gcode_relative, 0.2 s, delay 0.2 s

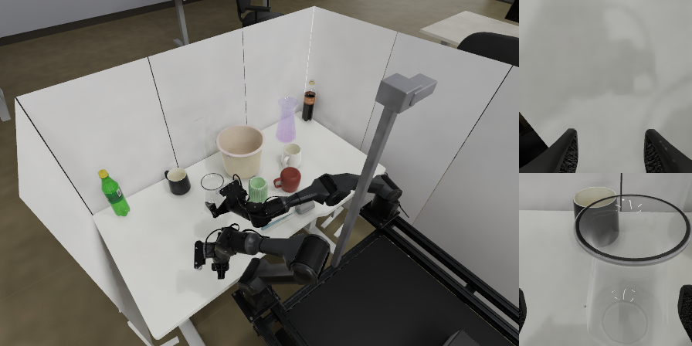R 330 236 160, 90 18 -39, 18 -98 -4, 100. L 141 356 99, 33 8 -94, 83 -50 25, 42. Camera -351 527 1049, 57 -39 -72, -57 -82 0

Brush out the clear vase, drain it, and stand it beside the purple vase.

T1 G91 G1 X22.8 Y-4.5 Z-10.6 A-1.0 B-2.0 C1.1 S99.8
T2 G91 G1 X0.0 Y0.0 Z0.0 A0.0 B0.0 C0.0 S41.5
